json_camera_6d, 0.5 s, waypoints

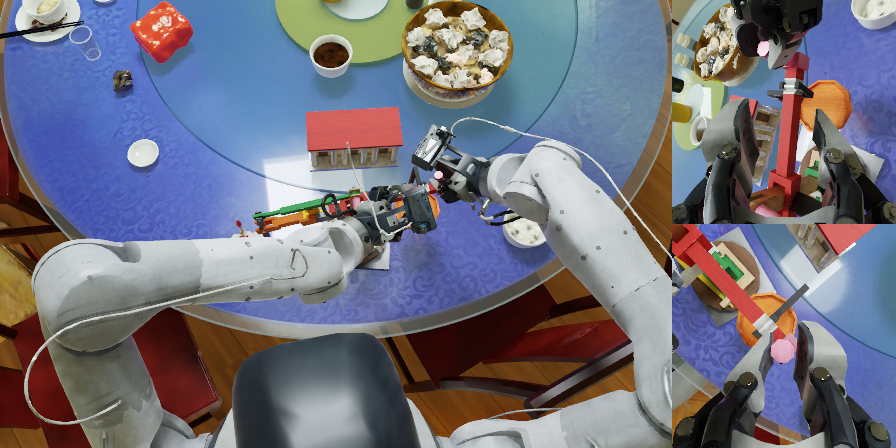R 187 -84 977, -46 -10 88, 56 -81 19, 16. L 128 -42 945, 67 -42 61, 35 91 24, 45. Camera 1139, -1 -36 -93
{"right": {"position": [0.187, -0.084, 0.977], "rotation": [-0.693, -0.581, -0.426, 0.558, -0.807, 0.193], "gripper": 0.016}, "left": {"position": [0.128, -0.042, 0.945], "rotation": [0.654, -0.053, -0.754, 0.350, 0.905, 0.240], "gripper": 0.045}}

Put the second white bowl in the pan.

{"right": {"position": [0.187, -0.085, 0.976], "rotation": [-0.695, -0.577, -0.428, 0.553, -0.810, 0.193], "gripper": 0.030}, "left": {"position": [0.128, -0.042, 0.945], "rotation": [0.654, -0.054, -0.754, 0.351, 0.905, 0.239], "gripper": 0.046}}
